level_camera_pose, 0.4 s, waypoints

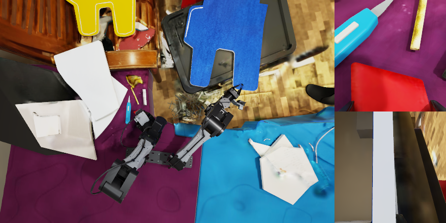R 387 972 209, 74 1 67, -1 100 -1, 10. L -201 924 38, -51 58 63, 79 4 61, 49. Camera 951, -5 100 6, 100 5 0
R597743302574501567499600499010 L450731260449558563579504561049

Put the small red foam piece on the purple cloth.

R596744303574503567498600497000 L449733259447555565578501562005
